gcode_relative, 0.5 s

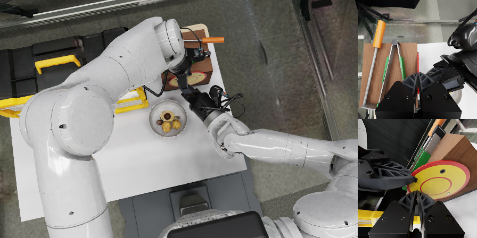R 440 -36 134, 87 42 -25, -1 -50 -86, 0. L 462 -64 164, 0 -29 -96, -100 3 0, 3. Camera 155 31 1025, 19 -4 -98, -21 -98 0

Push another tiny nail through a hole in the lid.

T1 G91 G1 X14.6 Y-0.1 Z-0.5
T2 G91 G1 X-0.6 Y-0.4 Z-0.1 A0.0 B0.0 C0.0 S0.0
